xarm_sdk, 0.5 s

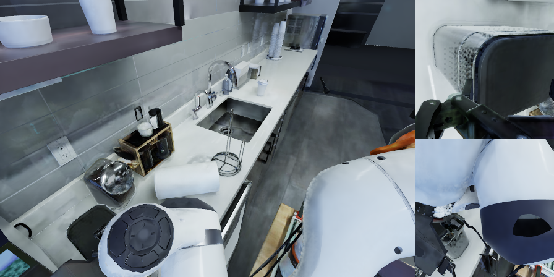R 417 388 242, 51 2 -86, 86 2 51, 87. Camera 127 423 757, 45 -65 -61, -82 -57 0
arm.set_servo_cartesian([417.4, 387.6, 242.1, 149.6, -0.6, 91.5])
arm.set_gripper_position(846)

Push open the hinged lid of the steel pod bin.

arm.set_servo_cartesian([421.3, 380.2, 238.0, 137.9, 0.2, 90.7])
arm.set_gripper_position(850)
